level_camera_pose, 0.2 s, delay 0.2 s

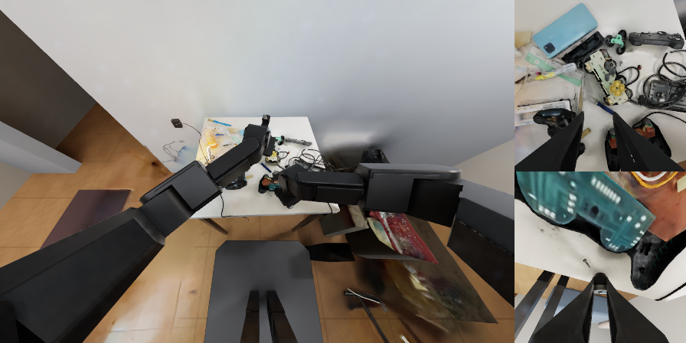R 126 558 174, 12 97 -23, 87 1 49, 17. L 18 475 379, 12 91 40, 96 0 -28, 42. Base. Camera 582, -1 87 50, 100 1 0
R531640293512597477587501549017 L504619345512591540596500472042 B500500500

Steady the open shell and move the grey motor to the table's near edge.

R532639294513596477587500549012 L511620352510596528597497475042 B500500499
